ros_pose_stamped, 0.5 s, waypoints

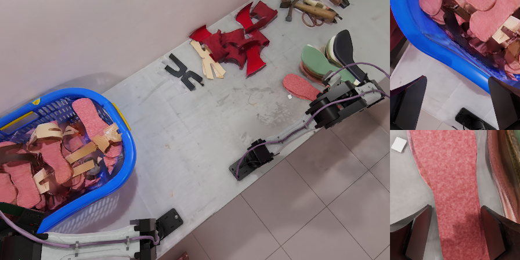R 44 -629 25, 76 4 -65, 14 -98 11, 68. L 191 473 330, 56 38 -74, 57 -82 0, 87. Camera -39 85 1074, 25 -18 -95, -58 -81 0
right_pose: {position: {x: 0.0444, y: -0.6286, z: 0.0246}, orientation: {x: 0.904, y: 0.089, z: 0.419, w: 0.021}}
right_gripper: {position: 0.0680}
left_pose: {position: {x: 0.1912, y: 0.4728, z: 0.3301}, orientation: {x: -0.890, y: -0.276, z: -0.346, w: 0.106}}
left_gripper: {position: 0.0870}

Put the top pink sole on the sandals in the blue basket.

right_pose: {position: {x: 0.0435, y: -0.6278, z: 0.0454}, orientation: {x: 0.905, y: 0.099, z: 0.413, w: 0.031}}
right_gripper: {position: 0.0516}
left_pose: {position: {x: 0.1912, y: 0.4734, z: 0.3304}, orientation: {x: -0.890, y: -0.276, z: -0.345, w: 0.107}}
